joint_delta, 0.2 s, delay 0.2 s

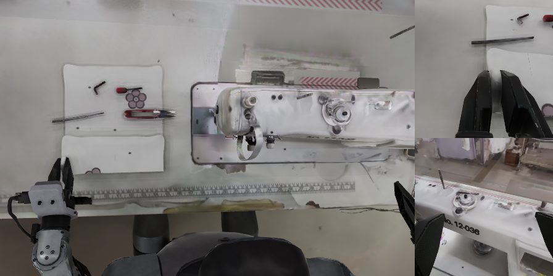R joints 26 -64 -110 -24 79 80 54, 170 -272 308, 87 40 -28, 41 -91 -3, 82. L joints 43 15 42 -45 -37 27 -24, 151 288 49, 89 4 -45, 5 -100 1, 9. Camera 207 118 752, 1 -15 -99, 5 -99 15

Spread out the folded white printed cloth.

L485496465522535481504491
